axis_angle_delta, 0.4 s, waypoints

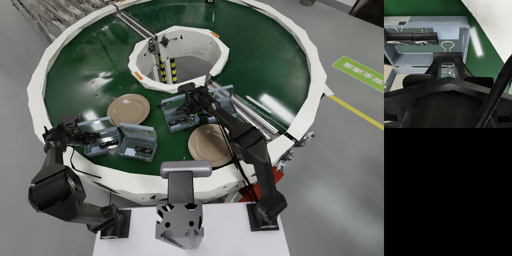R 469 -35 94, 40 13 -91, -29 96 1, 19. L 330 442 93, 41 9 -91, -21 98 0, 19. Camera -128 -18 877, 54 -2 -84, -6 -100 -2

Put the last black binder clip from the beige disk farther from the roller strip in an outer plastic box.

right position: 0.5 -0.3 -2.0; rotation: 0.46 0.35 0.81 1.3; gripper: 0.0
left position: -0.3 0.5 -2.2; rotation: 0.59 0.73 0.33 1.6; gripper: 0.0
